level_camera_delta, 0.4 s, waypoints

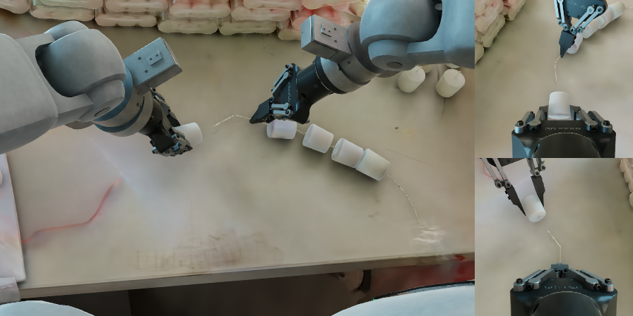R 159 834 467, -46 89 2, 3 0 100, 0. L 50 823 422, 44 87 23, 46 0 -89, 37. Camera 861, 14 89 43, 99 -16 0

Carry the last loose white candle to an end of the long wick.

R501500500500500500499 L506506502500496500490
